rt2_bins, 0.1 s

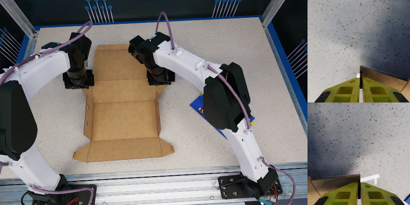R 388 -54 50, 16 -26 -95, -12 -96 24, 2. L 387 276 56, 17 24 -96, 11 -97 -22, 2. Camera -1 6 696, 42 -1 -91, -5 -100 -1

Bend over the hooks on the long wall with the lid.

0 128 128 127 128 128 128 255 128 128 124 128 128 128 255
